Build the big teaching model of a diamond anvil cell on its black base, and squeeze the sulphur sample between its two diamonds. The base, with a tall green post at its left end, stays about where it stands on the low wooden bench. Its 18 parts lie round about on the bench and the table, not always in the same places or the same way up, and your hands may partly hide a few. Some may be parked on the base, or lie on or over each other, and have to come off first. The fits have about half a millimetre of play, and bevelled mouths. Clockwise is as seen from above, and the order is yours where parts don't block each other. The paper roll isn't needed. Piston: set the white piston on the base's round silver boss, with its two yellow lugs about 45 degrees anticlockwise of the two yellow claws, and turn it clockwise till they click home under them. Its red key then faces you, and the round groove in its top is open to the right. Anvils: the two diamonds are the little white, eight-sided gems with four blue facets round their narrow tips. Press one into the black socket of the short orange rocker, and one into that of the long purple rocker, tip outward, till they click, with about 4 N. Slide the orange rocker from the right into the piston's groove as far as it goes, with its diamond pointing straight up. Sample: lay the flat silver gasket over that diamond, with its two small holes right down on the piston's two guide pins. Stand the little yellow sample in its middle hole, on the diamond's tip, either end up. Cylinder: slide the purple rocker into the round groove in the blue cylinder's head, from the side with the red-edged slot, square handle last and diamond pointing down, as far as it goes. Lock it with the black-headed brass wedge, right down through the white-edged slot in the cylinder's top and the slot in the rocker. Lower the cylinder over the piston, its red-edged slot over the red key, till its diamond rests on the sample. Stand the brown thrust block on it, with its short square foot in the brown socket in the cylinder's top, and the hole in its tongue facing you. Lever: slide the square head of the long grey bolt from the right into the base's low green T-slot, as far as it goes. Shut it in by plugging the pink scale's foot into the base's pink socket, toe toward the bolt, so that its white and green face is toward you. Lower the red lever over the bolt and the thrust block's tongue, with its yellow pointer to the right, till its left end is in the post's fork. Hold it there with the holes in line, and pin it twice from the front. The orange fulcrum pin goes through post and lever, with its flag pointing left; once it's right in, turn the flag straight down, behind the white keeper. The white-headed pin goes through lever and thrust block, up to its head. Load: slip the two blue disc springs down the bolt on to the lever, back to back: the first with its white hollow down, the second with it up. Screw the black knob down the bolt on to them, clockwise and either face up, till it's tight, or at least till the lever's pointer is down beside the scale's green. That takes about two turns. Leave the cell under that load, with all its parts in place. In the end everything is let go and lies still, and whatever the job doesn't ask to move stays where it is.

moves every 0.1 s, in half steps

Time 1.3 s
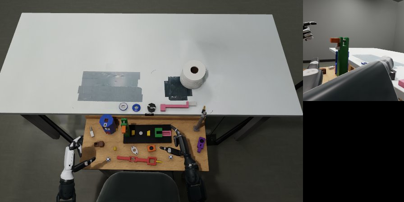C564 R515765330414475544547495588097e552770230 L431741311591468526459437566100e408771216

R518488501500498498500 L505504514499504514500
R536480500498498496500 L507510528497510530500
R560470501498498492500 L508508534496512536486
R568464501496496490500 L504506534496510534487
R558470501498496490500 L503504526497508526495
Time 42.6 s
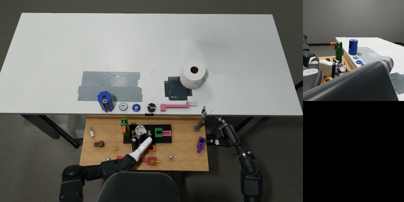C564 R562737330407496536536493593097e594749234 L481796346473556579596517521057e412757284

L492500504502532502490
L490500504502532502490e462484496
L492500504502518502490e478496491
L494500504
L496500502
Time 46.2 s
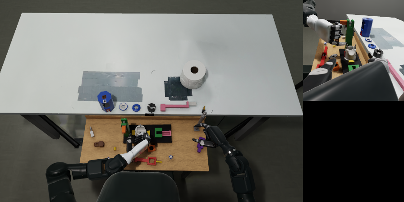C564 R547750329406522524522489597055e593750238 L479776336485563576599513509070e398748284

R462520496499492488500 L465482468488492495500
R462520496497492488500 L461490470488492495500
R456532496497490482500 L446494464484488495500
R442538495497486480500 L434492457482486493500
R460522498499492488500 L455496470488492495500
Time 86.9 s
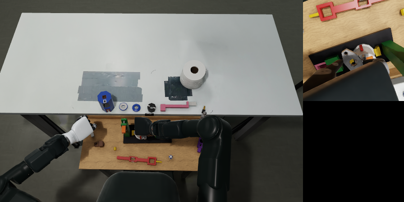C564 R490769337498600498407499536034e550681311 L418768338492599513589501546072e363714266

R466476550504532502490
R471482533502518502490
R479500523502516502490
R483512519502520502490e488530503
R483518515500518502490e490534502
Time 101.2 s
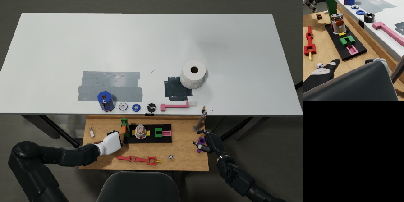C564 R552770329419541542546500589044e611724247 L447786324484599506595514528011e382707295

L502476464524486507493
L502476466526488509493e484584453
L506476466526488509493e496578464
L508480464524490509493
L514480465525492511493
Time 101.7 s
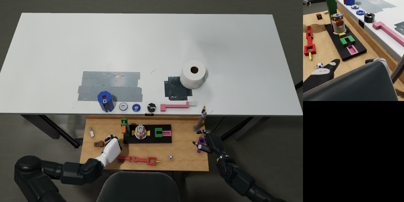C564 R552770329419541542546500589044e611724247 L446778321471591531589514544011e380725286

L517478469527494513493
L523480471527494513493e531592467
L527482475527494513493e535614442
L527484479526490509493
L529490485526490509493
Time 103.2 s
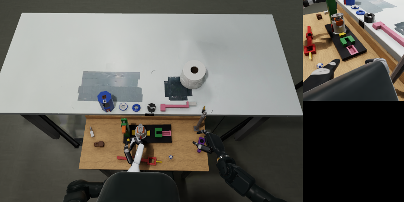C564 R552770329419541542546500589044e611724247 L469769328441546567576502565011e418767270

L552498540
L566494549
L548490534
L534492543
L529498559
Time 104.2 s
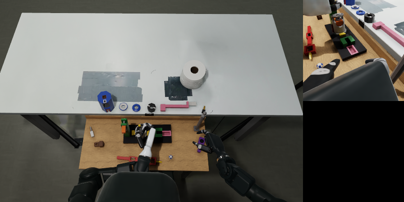C564 R552770329419541542546500589044e611724247 L481772347441546567576502565011e430763282

L503526512
L502520508
L502514504
L504514500
L506516500
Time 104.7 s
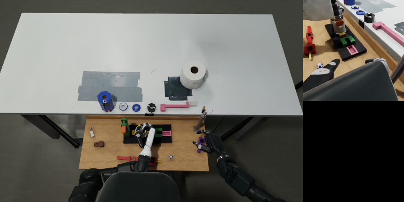C564 R552770329419541542546500589044e611724247 L481776348441545566575502566011e431763281

L506516500e502496506
L504516498e500496508
L504508500
hold
L500498504
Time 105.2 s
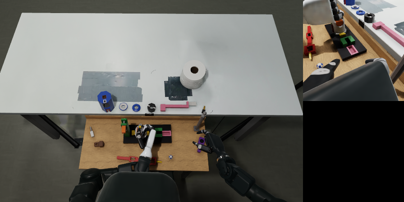C564 R552770329419541542546500589044e611724247 L481779348441545567576503565011e431763281

hold
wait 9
L502504496
L502510492
L500510492
L500506494
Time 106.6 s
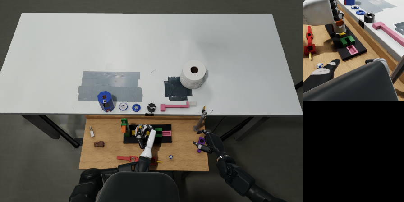C564 R552770329419541542546500589044e611724247 L482780347441546567576503565011e431763281

L500504496
hold
hold
hold
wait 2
L502506500
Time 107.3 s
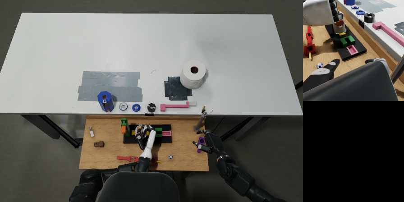C564 R552770329419541542546500589045e611724247 L482780347441546567576503565011e431763281

L502510500
L502510498
L502504500
hold
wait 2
L500502500500500500522
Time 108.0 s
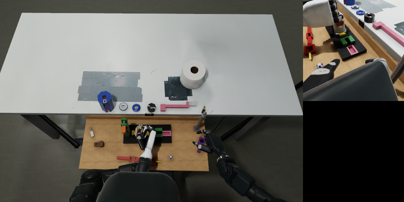C564 R552770329419541542546500589045e611724247 L482781347441545567576502565011e431764280

L500500500500502500522
L502500500498502500514
L500500500500500500505
hold
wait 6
R520506503498492492500 L498474498
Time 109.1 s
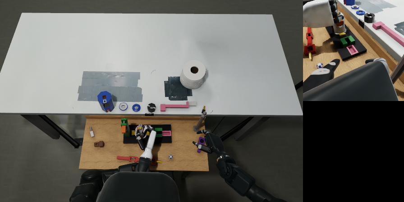C564 R552770329419541542546500589045e611724247 L482782347441546567576502565023e432764280

R542510504495484482500 L496448498
R559510521497482476486 L500428496
R560504535499484476486 L498420498
R550502540499486478492 L502424498
R536500544499484480500 L498424500
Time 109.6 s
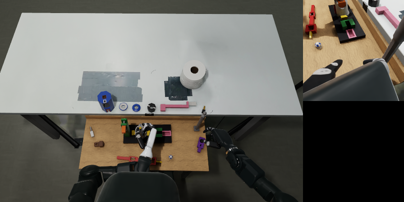C564 R563773333422556527531498595035e612717252 L482766345442546567576503565023e430760285

R528498551497484480500 L494422500
R525496557499484480500 L490418500
R513496561499482482500 L466434502
R509500562499482482500 L442450501
R505502562499484482500 L426464501
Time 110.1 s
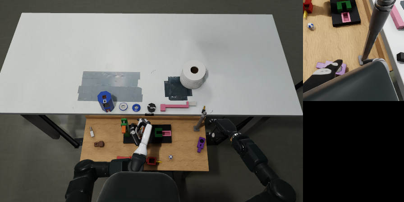C564 R571775344430570514517498598035e608715263 L475752345443546568577502564023e425756289

R491512556499482482500 L422476502496498498500
R480524551497480480500 L420484500492498494500
R474522539497484486500 L432488499494498494500
R467522526500490494500 L434492499485500489500
R468528509500494496500 L432494499475502481500
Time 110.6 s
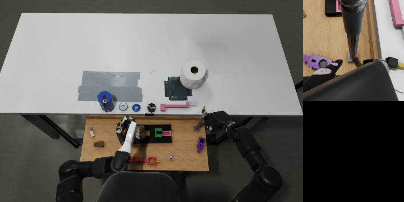C564 R569780352438578505506498600035e601716274 L460750344447558562578504563023e409751288

R478524501 L422484502475498477500
R486512499 L420482502477496475500
R496506500 L422484502477498475500e406432498
R498504498 L420486502475498477500e398418495
R500504498 L416480506477498481500
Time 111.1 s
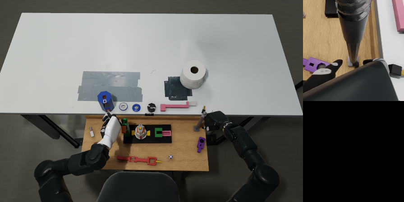C564 R566782352438578504504499600035e600718275 L445749341463582543579504561023e390740286

L422478507481496481500
L442484507489496488500
L452490504492496490500e449450480
L462500502487498489500e453450480
L458498504488498493500
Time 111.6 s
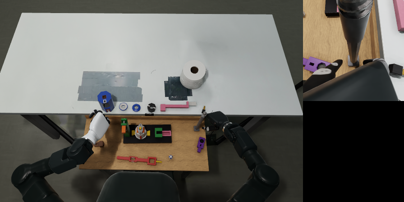C564 R566782352438578504504499600035e600718275 L435748341473591532579502561023e377729280

L464494506492498494500
L472494505496498496500
L478496503496498496500
L482498501494498494500
L480500501494498494500
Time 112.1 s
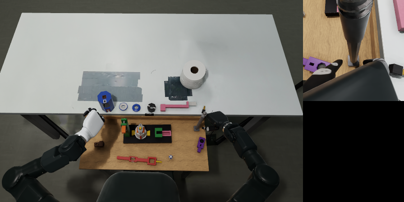C564 R566782352438578504504499600035e600718275 L431746341477593528579501561023e373724278

L478498501494498494500
L482500501494498496500
L488500503
L494500500
hold
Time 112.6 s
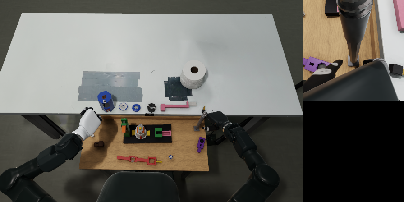C564 R566782352438578504504499600035e600718275 L428746341479595525579501562023e371722276

hold
hold
hold
R492512500
R484522501
R480526497
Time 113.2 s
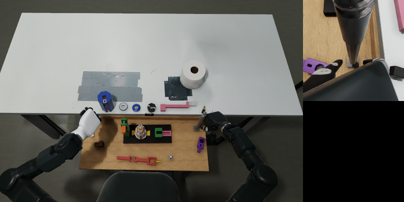C564 R565784352438579504504498600035e599719276 L428746341479595525579501562023e370722276

R482522497
R486518499
R492510500
R492510498
R492510500
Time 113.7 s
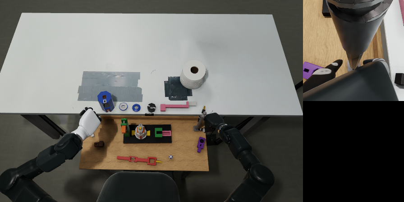C564 R562788352438578504504499600035e597722276 L428746341479595525579501562023e370722276

R490512500
R490514500
R494510500
R496504498
hold
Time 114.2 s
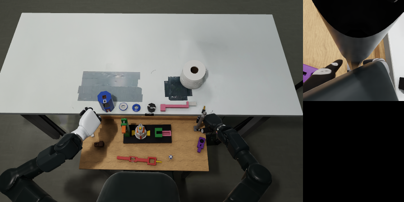C564 R561790352438578504505499600035e596723277 L428746341479595525579501562024e370722276

R502500500500500502467
R502500500500500502467
R502500500500500500489
R500498500500500500489
R500498500500500502489
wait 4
R500474502
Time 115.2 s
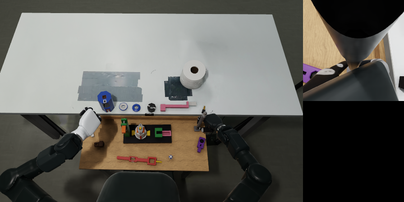C564 R561790352438578503504499600015e597722277 L428746341479595525579501562024e370722276

R498450504
R472430501
R452418502
R428434495504496502490
R422456494504494502490
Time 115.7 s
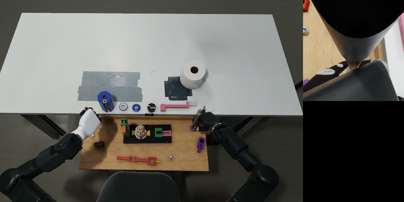C564 R551779349438578503504500600015e600718276 L428746341479595525579501562024e370722276

R422470492
R448480494
R440486493502496504490
R432488491
R419488486500496502490
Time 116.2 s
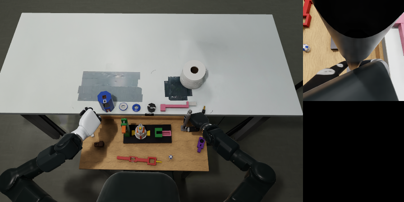C564 R538776347437578504505499600015e597719278 L428746341479595525579501562024e370722276

R409490484500492502490e467530518
R415496488502494502490e465536516
R419500488502496506490
R441502489500496504490
R460512492
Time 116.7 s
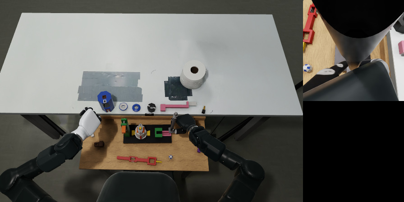C564 R524775345437578502502499600015e591725281 L428746341479595525579501562024e370722276

R468518495
R470526491
R474524491e484520501
R482514497e488512501
R488512499e492510500
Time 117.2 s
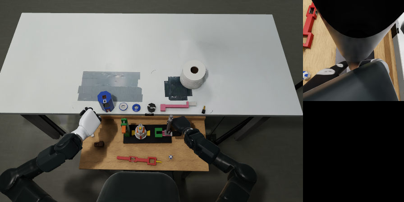C564 R519780343437577501501499600015e587732280 L428746341479595525579501562024e370722276

R494512500500498502490
R496512502
R496512502
R494510500e487524489
R494506500e489522488
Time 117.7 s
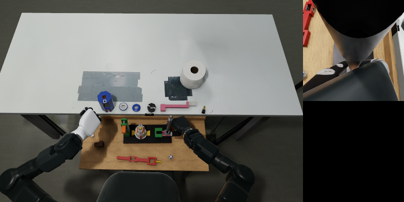C564 R519783344437578502501498600015e585734279 L428746341479595525579501562024e370722276

R494504498
R494502496
R496496502
R496494502
R498494502
R498496502
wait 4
R496504504502502500490
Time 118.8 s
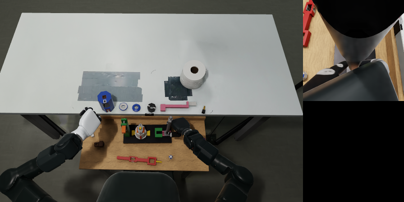C564 R519784344436577501501499600015e584737278 L428746341479595525579501562024e370722276

R492508504
R490512504500504502490
R492514504e479530489
R494510502e483526489
R492512494
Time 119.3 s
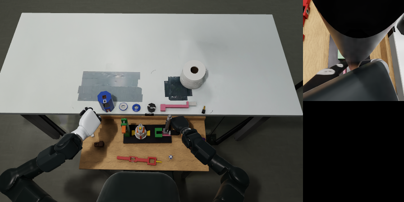C564 R517784346436577505504497600015e581740277 L428746341479595525579501562024e370722276

R496512490
R500506494
R500506496
R502504498
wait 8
R502504498
R506506496
R506506498
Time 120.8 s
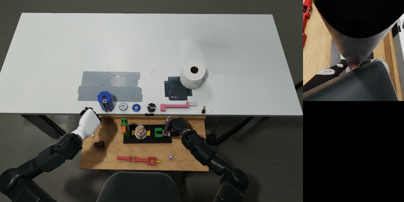C564 R517786345436576503503498600015e581741277 L428746341479595525579501562024e370722276

Re496512492
Re496510492
hold
R496502496
R496502496
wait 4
R496500498
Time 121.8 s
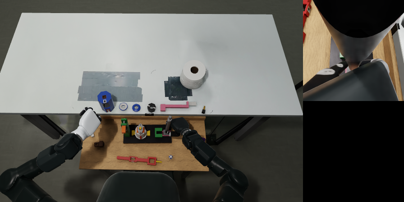C564 R518786345436576504504498600015e581742276 L428746341479595525579501562024e370722276

R492500496502500500490
R486500497
R484498501e478524491
R482496503e472528491
R480498499
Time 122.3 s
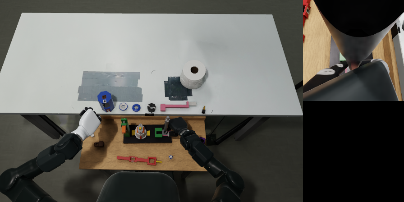C564 R516786345437577505504497600015e578745274 L428746341479595525579501562024e370722276

R484500497
R488498499
R488496499
R488496499
R488496501
R488496501
R488496499
R490496498
R500498502502500500490
R508498506
R512498505
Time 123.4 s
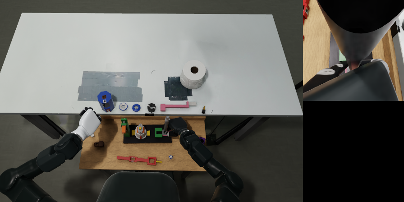C564 R516786345437577505504497600015e577746274 L428746341479595525579501562024e370722276

R510500502e487520483
R508500498e483528477
R496504494
R486504493
R486500499
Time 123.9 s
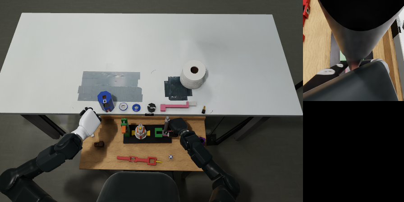C564 R516786345437577505504497600015e574750271 L428746341479595525579501562024e370722276

R484498501e470522491
R484496501e465526490
R484500499
R488500497
R490498496
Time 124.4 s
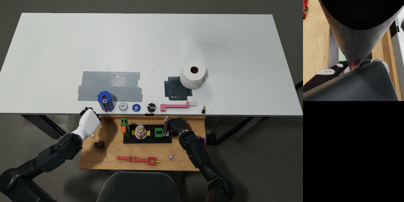C564 R515786345438578506506497600015e570753270 L428746341479595525579501562024e370722276

R490498498
R490498498
R490498498
R490498498
R490498498
R498498500500500502490
R502498502
R508498504502502500490
R512498505e485514489
R512498499502500500490e485516485
R506502492498500504490
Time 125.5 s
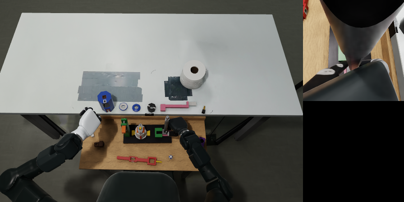C564 R516786345437577506505496600015e569754269 L428746341479595525579501562024e370722276

R506504492
R510500502
R508500502
R508500504
R510500504
R508500504
R506500502
hold
R506500502500500504490
R510500502500500508490
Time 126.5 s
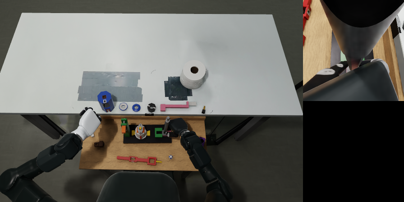C564 R516786344435576505505497600015e569755268 L428746341479595525579501562024e370722276

R510502502
R508502502
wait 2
R502502500
R502504500
R496504500
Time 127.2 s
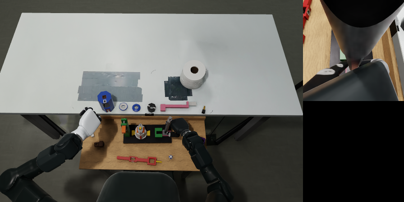C564 R517786345433574506505496600015e569755267 L428746341479595525579501562024e370722276

R490502498
R484500499
R482498499e476510499
R480500499e472512499
R482500499
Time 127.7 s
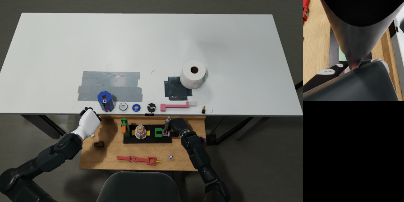C564 R516786345434575507506496600015e567756267 L428746341479595525579501562024e370722276

R486500497
R490500496
R490500496
R490500496
R490500496
R492500498
R492500498
R492500496
R498500500
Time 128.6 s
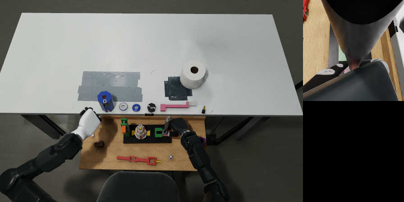C564 R516786345434575507507497600015e566756267 L428746341479595525579501562024e370722276

R504500502500500500490
R510500504
R512500503502502500490
R512500499e498506492
R512502493500500500490
